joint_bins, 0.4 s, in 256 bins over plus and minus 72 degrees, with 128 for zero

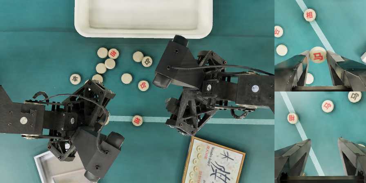R joints -4 1 35 3 27 20, 32 -65 101, 3 46 -89, 89 -42 -18, 36. L joints -4 0 36 0 29 31, -27 77 93, -2 -42 -91, -82 53 -22, 21. Camera -10 2 863, 5 1 -100, 2 -100 -1

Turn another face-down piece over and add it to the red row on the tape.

122 153 97 128 178 113 153 128 140 121 128 149 120 44
